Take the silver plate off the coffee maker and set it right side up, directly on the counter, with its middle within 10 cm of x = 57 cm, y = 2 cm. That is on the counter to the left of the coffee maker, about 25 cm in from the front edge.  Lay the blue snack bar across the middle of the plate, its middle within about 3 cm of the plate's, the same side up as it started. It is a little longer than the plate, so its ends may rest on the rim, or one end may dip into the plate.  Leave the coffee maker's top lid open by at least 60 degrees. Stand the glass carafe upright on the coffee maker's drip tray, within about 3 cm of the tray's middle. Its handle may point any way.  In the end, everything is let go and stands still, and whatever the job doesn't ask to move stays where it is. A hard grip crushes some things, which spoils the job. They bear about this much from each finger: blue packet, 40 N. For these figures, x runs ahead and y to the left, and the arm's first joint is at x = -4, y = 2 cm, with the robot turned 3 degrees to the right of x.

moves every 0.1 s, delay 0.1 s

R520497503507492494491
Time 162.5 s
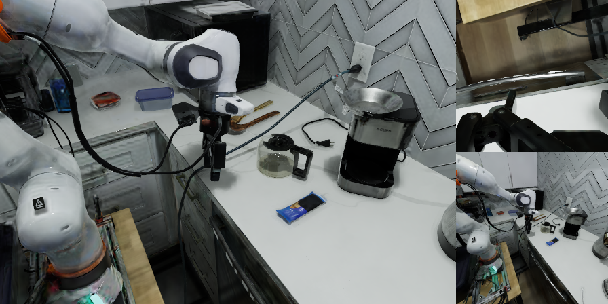C535 R485627399489595470474526593088e397522359

R541494507515485488491
R556491507521479483484
R560488504523476481491
R559487503524475479483
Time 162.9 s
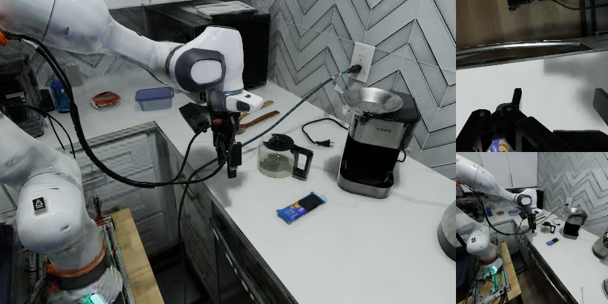C535 R498626403504599484464516592074e397522358

R556487506524474479491
R552488508524474480485
R550489510523475481492
R546491510521477483487
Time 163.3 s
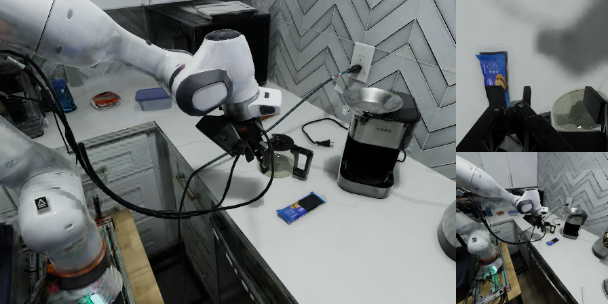C535 R518622405526596512444504582057e399522352

R543493510519480485494
R541496510516481486490
R541496510515482486495
R541496510514484487491
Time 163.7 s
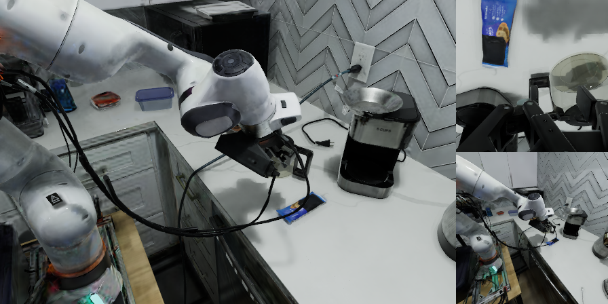C535 R531620407535586538428498570044e407522346

R541495509513485487495
R535495508510487489494
R529495507507489491500
R519495505504493493500
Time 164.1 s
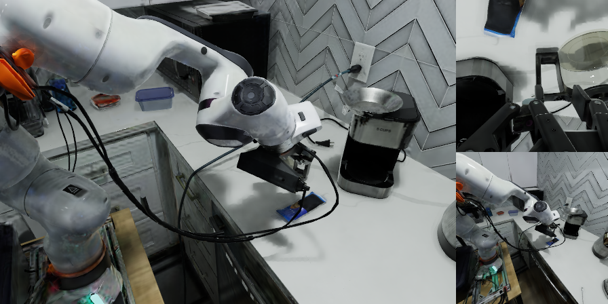C535 R541619409537575554419498559036e418524341

R512496504502496496500
R507497503501498497500
R505497502
R504498501
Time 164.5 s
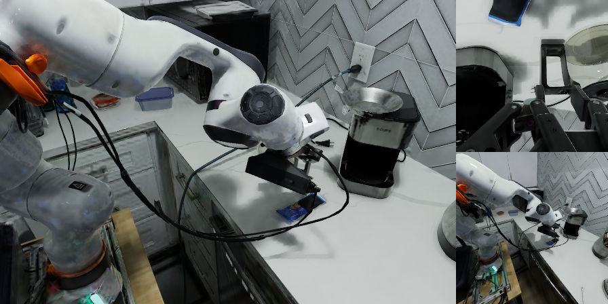C535 R544619410537573557417499556035e421524340

R504498500
R504498500
R503498500
hold
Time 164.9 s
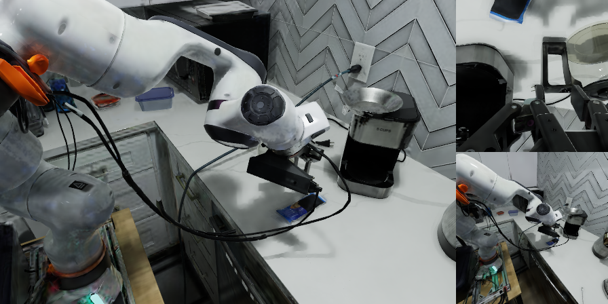C535 R544618410538572558417500555035e421524340

hold
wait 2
R502505502
R505509504502500499500
R507512506
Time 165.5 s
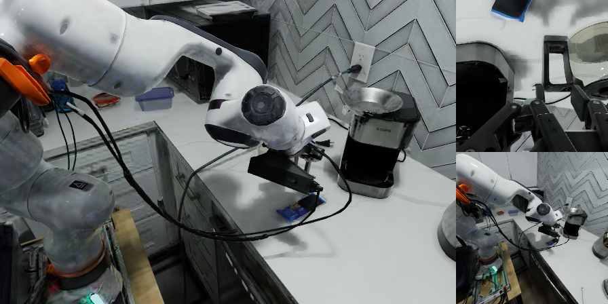C535 R545619410539572558417500555035e422524340

R508514507502500499500
R509513507502501498500
R509512507
R509511507502500498500
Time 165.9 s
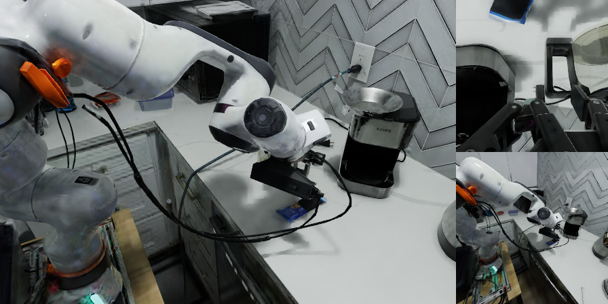C535 R547623412540570560417500556035e427525341

R508510507502500498500
R509510506503500498500
R508509507503500498500
R508509508504500498500
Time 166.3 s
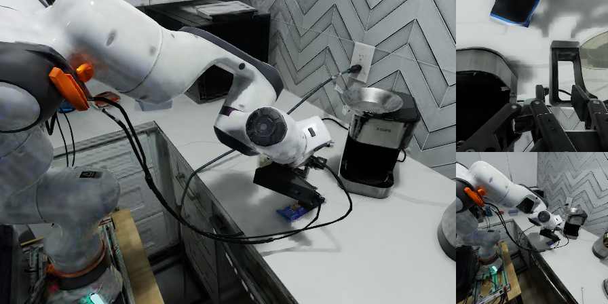C535 R550627414541569560417501556035e433527341

R508509510505500498500
R508510511506500498500
R509510511506500499500
R509510513506499499500
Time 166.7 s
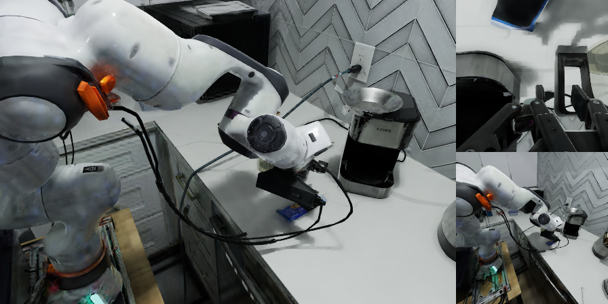C535 R552631415543568559418502557035e439529340

R509509515506499499500
R509509516505499499500
R509509517505500500500
R509509517504500500500
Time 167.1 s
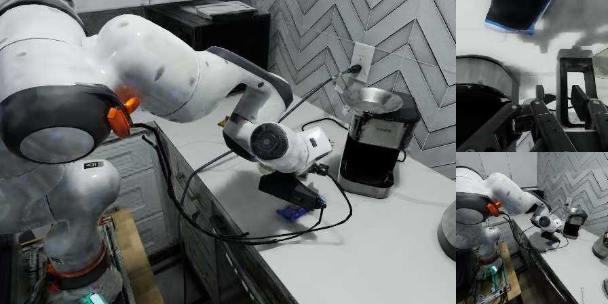C535 R554635419543567561418502557035e445533336

R509508517504500500500
R508507516503499499500
R507506516503499499500
R505504513503499499500
